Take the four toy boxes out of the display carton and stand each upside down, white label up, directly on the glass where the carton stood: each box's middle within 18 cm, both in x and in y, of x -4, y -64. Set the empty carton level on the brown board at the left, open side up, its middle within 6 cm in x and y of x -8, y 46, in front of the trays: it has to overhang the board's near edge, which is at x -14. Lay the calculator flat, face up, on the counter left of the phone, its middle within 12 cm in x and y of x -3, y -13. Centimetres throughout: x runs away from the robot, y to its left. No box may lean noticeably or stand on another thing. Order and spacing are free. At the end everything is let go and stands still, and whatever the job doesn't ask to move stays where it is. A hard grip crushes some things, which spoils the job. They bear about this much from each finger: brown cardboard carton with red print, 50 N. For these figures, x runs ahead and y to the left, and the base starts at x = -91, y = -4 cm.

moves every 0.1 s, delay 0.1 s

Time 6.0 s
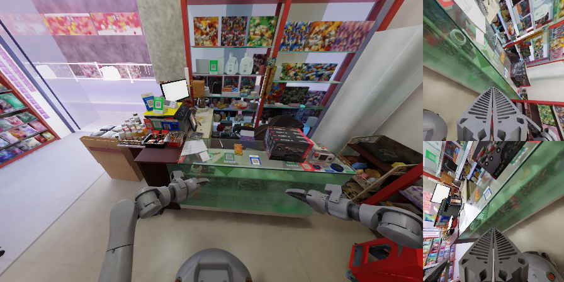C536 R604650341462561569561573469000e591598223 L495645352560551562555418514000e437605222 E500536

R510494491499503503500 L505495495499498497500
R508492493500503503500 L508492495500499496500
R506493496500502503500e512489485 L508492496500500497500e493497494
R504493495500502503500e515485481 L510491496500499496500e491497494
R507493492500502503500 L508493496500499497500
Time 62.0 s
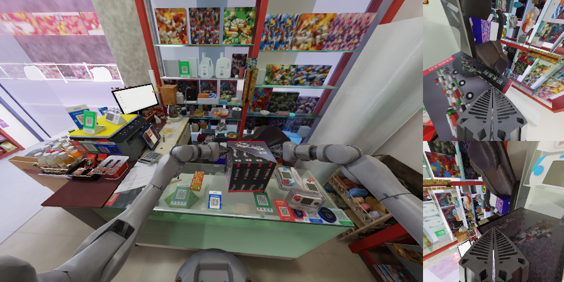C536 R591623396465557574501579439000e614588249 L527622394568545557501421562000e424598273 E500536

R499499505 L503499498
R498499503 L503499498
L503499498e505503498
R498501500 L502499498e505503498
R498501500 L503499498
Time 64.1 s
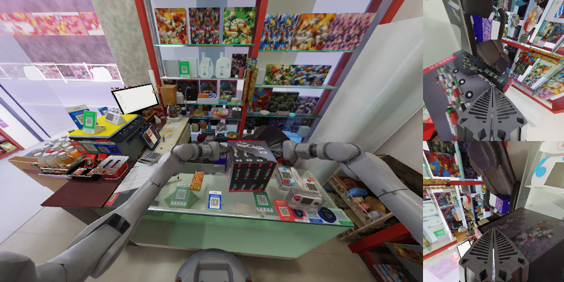C536 R592622397464558573502579438000e614587251 L528622394569546556500423564000e420594277 E500536

R487500497500497502500 L507497497e496495505
R487500497500497502500 L507497497e496496505
R487500496500497501500 L506497497
R487500496500497501500 L507497497
R487500497500497501500 L507497497
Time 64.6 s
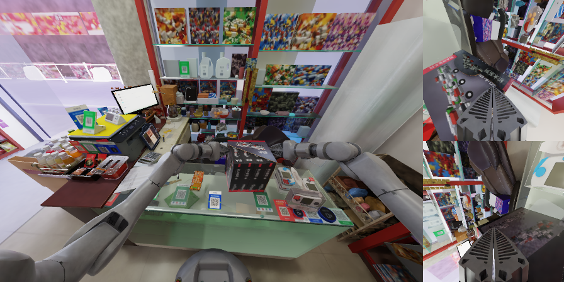C536 R592622397464558573502578438000e614587252 L528622394569546556500423564000e419593277 E500536

R487500497500497501500 L507497496
R487500497500497501500 L507497496
R487500497500497501500 L507497496
R487500497500497501500 L507497496
R487500497500497501500 L507497496
R487500497500497501500 L507497496
R487500497500497501500 L507497496
R487500497500497501500 L507497496
R487497492503497501500 L507494491502501499500
R487494486506497501500 L508491486505501499500
R487493483508497502500 L508489483507502499500
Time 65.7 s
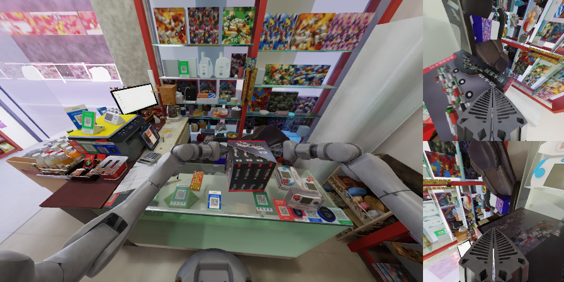C536 R592622396464557574502580440000e614587249 L528621393569545557500422562000e419593276 E500536

R486494483506497502500 L507491484507502499500 B500500505
R486495483507497501500 L507491483507502499500 B500500505
R486494482508497501500 L507491481508502499500
R486495480508497502500 L507490480509502499500
R486496482507496502500e488510479 L507492482508502499500
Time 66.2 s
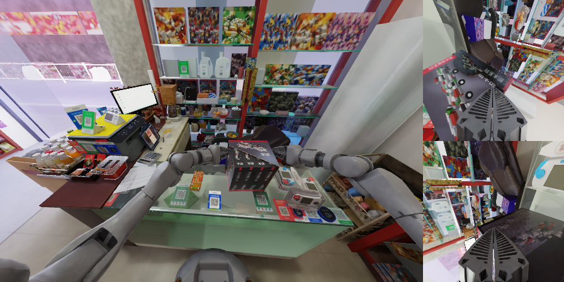C536 R592618390464547581502587451000e612590238 L528619387569538562500415552000e416596268 E500536

R486496482507496501500e488509480 L507492482507502499500
R486496481507497501500 L507492481507502499500
R487496480507497501500 L508492480508502499500
R487497482506497501500 L508493481507502499500
R487498481506497501500 L508493480506502499500
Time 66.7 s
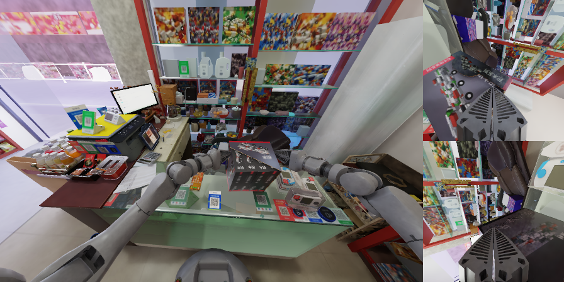C536 R592616384464537586502592462000e608593228 L528617381568530566500409541000e413597260 E500536

R487498480506497501500 L508493479507502500500
R487498479506497501500 L508493478508503500500
R487499481506497501500 L508494480506503499500
R487500481506497501500 L508495480506502499500
R488500480506497500500 L508496479507502499500
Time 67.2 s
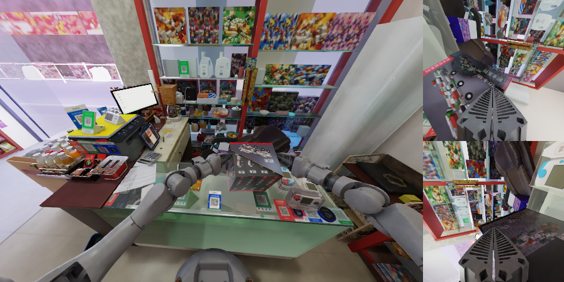C536 R592615378464526589502596472000e603594219 L528616374568523569500405531000e410597254 E500536

R488500480506497500500 L508496478507502499500
R488500481505496501500 L508497479506503500500
R488501482505496501500 L508497481506503500500
R488502483504497500500e489503490 L508497482505502500500
R488502484504497500500 L509498482505502500500
